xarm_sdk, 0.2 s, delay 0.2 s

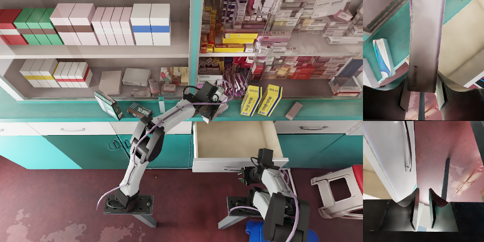R 144 -251 180, 24 5 -97, -97 -6 -25, 18. L 420 -90 321, 49 -41 -76, -63 -77 1, 41. Camera -165 26 1185, 53 2 -85, 2 -100 -1
right.set_servo_cartesian([144.1, -251.2, 180.3, -165.8, 1.8, -86.0])
right.set_gripper_position(179)
left.set_servo_cartesian([419.7, -90.1, 320.8, 179.2, -40.2, -38.8])
left.set_gripper_position(402)

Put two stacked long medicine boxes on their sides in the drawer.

right.set_servo_cartesian([192.5, -242.4, 233.5, -151.2, 5.3, -81.0])
right.set_gripper_position(162)
left.set_servo_cartesian([386.6, -95.5, 379.4, 179.4, -42.7, -29.3])
left.set_gripper_position(334)
